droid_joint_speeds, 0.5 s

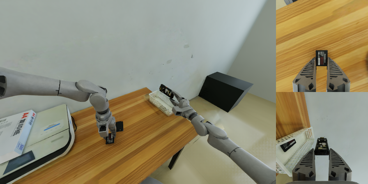R joints -47 -40 -20 -84 -46 4 -12, 711 -261 158, 96 26 -5, 7 -7 100, 66. L joints -47 54 126 -109 20 -22 -58, 422 206 43, 0 0 -100, -17 99 0, 48. Base. Camera 54 27 666, 81 -1 -58, -1 -100 0

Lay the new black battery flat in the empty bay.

[-0.33, 0.38, 0.21, -0.40, 0.82, -0.08, 0.26, 0.79, -0.05, 0.02, -0.01, -0.03, -0.05, -0.02, -0.05, 0.66, 0.000, 0.000, 0.000]
